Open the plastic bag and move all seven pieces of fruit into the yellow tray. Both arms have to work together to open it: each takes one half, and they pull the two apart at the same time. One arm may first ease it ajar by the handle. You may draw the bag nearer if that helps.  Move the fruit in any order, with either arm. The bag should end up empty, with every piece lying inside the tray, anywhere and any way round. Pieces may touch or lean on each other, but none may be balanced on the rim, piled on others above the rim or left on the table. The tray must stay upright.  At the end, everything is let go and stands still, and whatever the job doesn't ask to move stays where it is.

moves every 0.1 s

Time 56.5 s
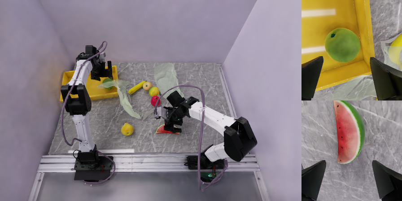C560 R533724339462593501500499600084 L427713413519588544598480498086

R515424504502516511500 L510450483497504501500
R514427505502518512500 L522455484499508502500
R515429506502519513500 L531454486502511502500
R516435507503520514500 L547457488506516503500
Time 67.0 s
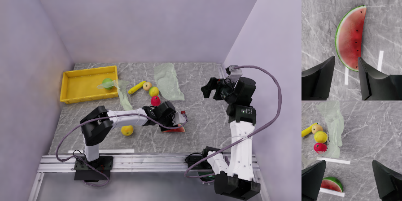C560 R573667365475537589596517520084 L529727338562577517510514401041

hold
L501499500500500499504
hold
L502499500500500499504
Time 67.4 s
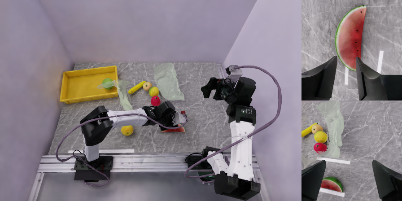C560 R573667365475537589596517520084 L529727338562577517510514401034

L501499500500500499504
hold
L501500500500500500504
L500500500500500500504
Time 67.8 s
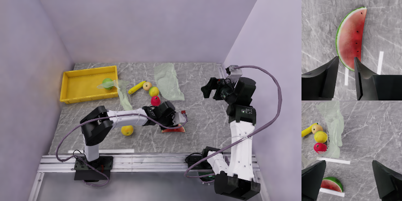C560 R573667365475537589596517520084 L529727338562576517510514401027

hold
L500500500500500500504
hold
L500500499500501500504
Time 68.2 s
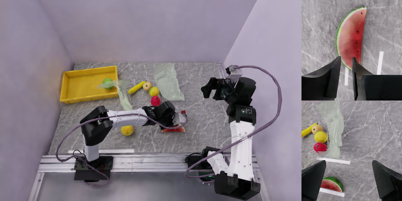C560 R573667365475537589596517520084 L529727338562576517510514401020

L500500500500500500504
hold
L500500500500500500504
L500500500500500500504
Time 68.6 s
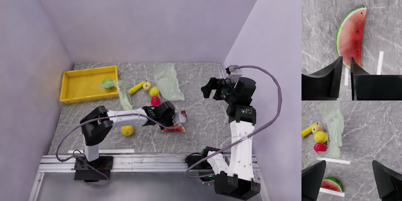C560 R573667365475537589596517520084 L529727338562576517510514401013

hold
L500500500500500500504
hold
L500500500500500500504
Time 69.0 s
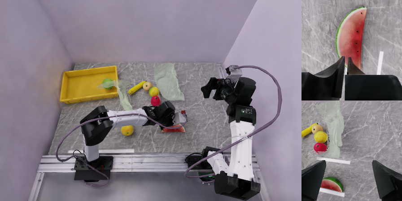C560 R573667365475537589596517520084 L529727338562576517510514401006

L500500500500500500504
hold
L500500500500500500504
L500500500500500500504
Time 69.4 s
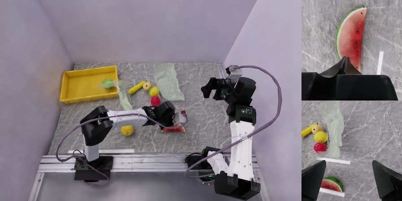C560 R573667365475537589596517520084 L529727338562576517510514401000

hold
hold
L497504498499501505540
L494507497497501509540
L494508497495502514540
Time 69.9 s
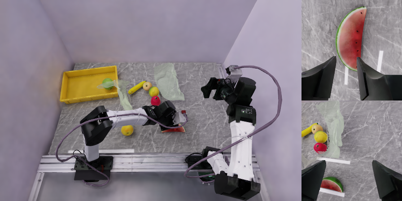C560 R573667365475537589596517520084 L529725338561577517510514401040

L496511498494502518540
L496517498493503521540
L493521496492503523529
L491521495493503523508
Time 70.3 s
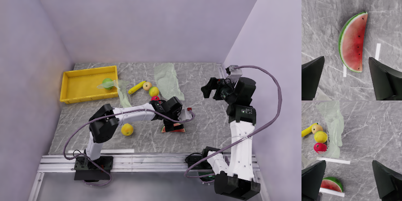C560 R573667365475537589596517520084 L533724340553584512508509401083

L492518496494503522500
L496518498496503518500
L499520501497503515500
L498528501498502512500
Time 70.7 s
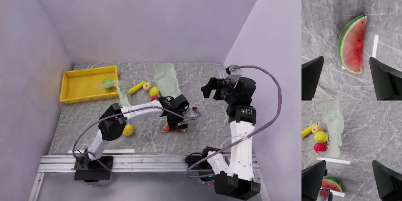C560 R573667365475537589596517520084 L537725341546589508506506400084

L497533501499502510500
L496534500500502508500
L496531500501502507500
L497528500501502505500
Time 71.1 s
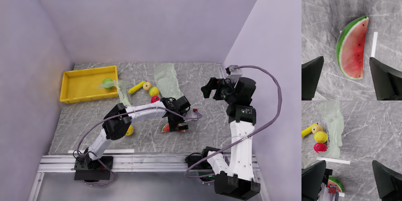C560 R573667365475537589596517520084 L538730341543590507505505400084

L496528500501501505500
L494527499501501506500
L492529498500501507500
L491530497500501508500
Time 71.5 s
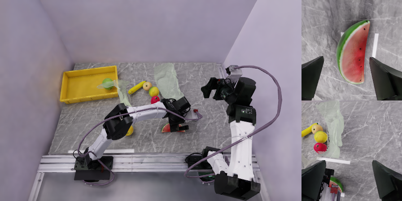C560 R573667365475537589596517520084 L539732341544589507505506400084

L490531497500501508500
L490531496499501508500
L489528497499501508494
L490525497500501507494
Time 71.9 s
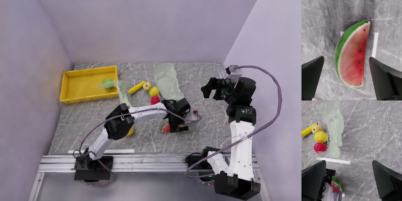C560 R573667365475537589596517520084 L539735341543590507505505400082

L490522497500501507488
L490521497500501507488
L490520498500501507488
L490519498500501507488
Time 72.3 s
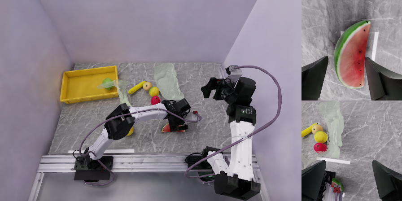C560 R573667365475537589596517520084 L539736341542590507505506400066

L490518498500501506488
L491514498500501505488
L492511498500501504488
L492510499500501504488
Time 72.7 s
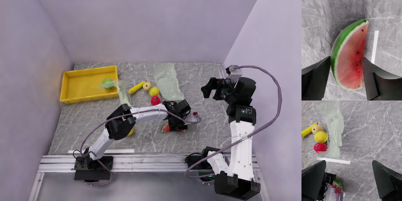C560 R573667365475537589596517520084 L539737340541591507504505400056

L492510499499501504494
L492510499499501504494
L492510499499501504494
L492510499500501504504
L492510500500501504500
L492510499500501504500
L492510499499501504500
L492510499499501504500
L492510499499501504500
L492510499500501504500
L492510499500501504500
L492510500500501504500
L492510499499501504500
L492510499499501504500
L492510499499501504500
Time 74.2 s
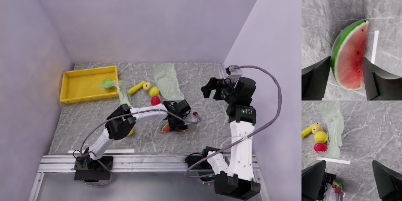C560 R573667365475537589596517520084 L539737340541591507504505400056

L492510499500501504525
L492510500500501504525
L492510499500500504521
L496505500
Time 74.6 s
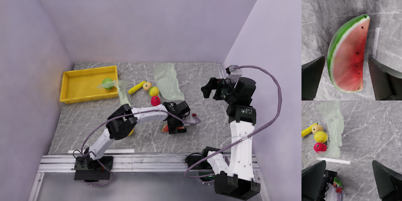C560 R573667365475537589596517520084 L537741340538592507503506400080

L499498500
L498498500
L499498500
L499498500
L499498500
L499498500
L499498500
L499498500
L499498500
L499498500
L499498500
L499498500
L499498500
L499498500
L499498500
L499498500
L499499499499500500495
L499500498499500500495
L499500498500500500489
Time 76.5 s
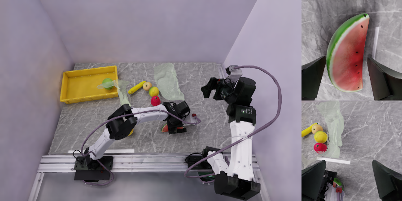C560 R573667365475537589596517520084 L536741340537593506503505400075

L501500499500500500489
L501500500500500500489
L502499501500500499489
L503499501501500499489
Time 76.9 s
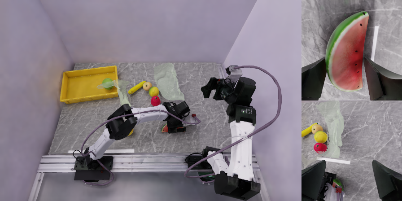C560 R573667365475537589596517520084 L536741339537593506503505400065

L503499501501500499489
L503499501501500499494
L503499501501500499494
L503499501500500499494
